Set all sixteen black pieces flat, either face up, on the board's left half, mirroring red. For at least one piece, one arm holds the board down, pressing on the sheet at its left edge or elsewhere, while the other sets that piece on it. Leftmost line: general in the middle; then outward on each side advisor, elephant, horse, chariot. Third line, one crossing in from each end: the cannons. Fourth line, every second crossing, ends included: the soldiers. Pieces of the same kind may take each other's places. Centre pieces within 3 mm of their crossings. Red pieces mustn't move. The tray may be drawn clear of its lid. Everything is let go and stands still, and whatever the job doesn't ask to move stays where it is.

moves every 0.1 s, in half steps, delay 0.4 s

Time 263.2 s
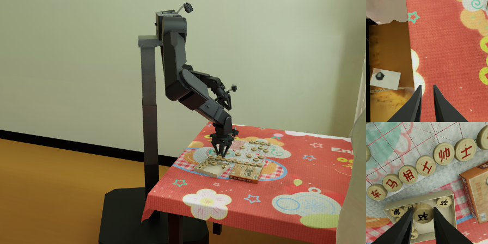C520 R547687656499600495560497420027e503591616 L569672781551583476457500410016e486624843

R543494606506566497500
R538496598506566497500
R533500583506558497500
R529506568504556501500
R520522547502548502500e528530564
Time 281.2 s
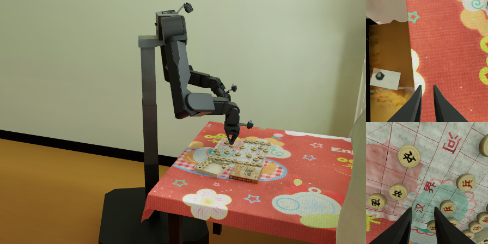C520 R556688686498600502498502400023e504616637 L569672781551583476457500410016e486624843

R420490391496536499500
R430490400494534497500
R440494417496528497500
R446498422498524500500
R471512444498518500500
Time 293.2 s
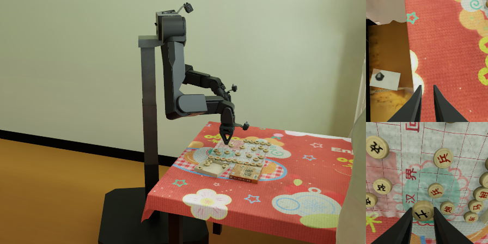C520 R557685689500600501477501403027e503621642 L569672780550583475456500410016e487624843

R541522560496490500500
R529538544496494500500
R516550520
R514550502
R520532488
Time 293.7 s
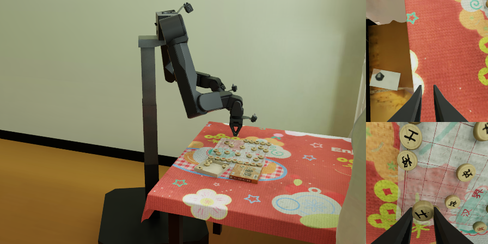C520 R571686715500600501486502401027e523625661 L569672780550583475456500410016e487624843

R522516489e518492502
R517504494e516492498
R515498494
R501502492
R497504492
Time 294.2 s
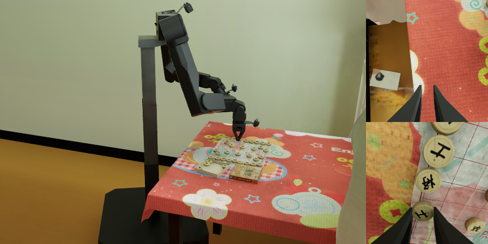C520 R575696720499600501487501401027e527627669 L569672780550583475456500410016e487624843

R497504492
R497504492
R499504496
R498504498
R499502496
hold
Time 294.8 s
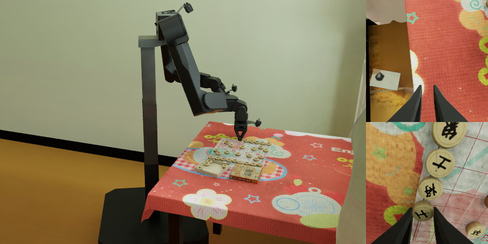C520 R577695721500600501488501401027e529626669 L569672780550583475456500410016e487624843

hold
R501502494
R503500490498502498500
R503500490
R503500492
R505498495
R503498494
R503500494
R503500494
R502498496
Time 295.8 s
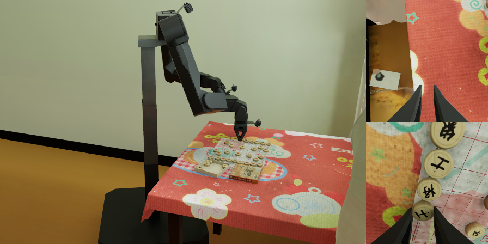C520 R577695720501600500488500401027e529626669 L569672780550583475456500410016e487624843

hold
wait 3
R500500500500500500516
R500500500500500500516
R500502500500500500512
hold
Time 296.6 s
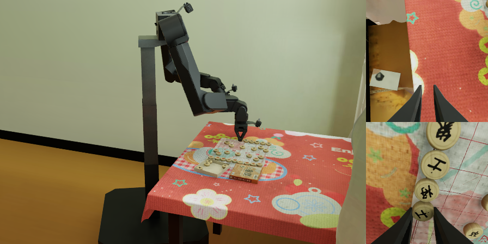C520 R577695719501600500487500401027e529626669 L569672780550583475456500410016e487624843

hold
hold
hold
R500492502
R497482506
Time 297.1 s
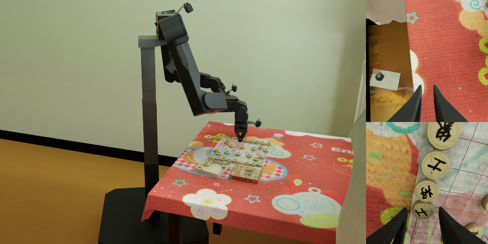C520 R577695719501600500487500401042e529625668 L569672780550583475456500410016e487624843

R497460496
R493442493
R470454450500500498500
R448474415500504496500
R420494383500516500500
R404504379502524502500e404482397
R416496386504532501496e401478411
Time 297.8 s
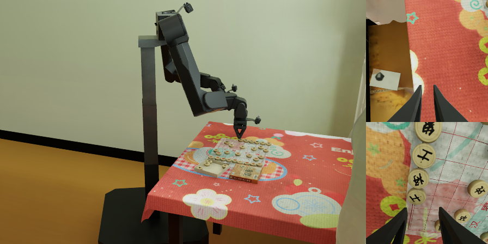C520 R575688716500600499486499401042e527624663 L569672780550583475456500410016e487624843

R426488384502538498500
R422492387504544499500
R416496384504548501500
R424496387502550500500
R431494390500550498500
